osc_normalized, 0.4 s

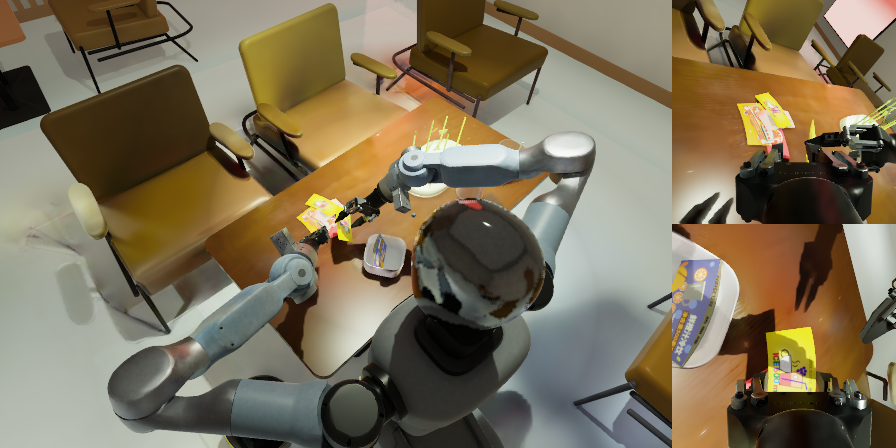R 490 -151 101, 35 52 -78, 35 70 63, 59. L 482 -56 153, 56 -64 -53, -33 -76 56, 30. Camera -105 327 1098, 49 -36 -79, -59 -81 1

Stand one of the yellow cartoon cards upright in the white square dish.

[0.000, 0.000, 0.000, 0.000, 0.000, 0.000, -0.03, -0.183, -0.168, -0.137, 0.073, 0.134, -0.024, 0.42]
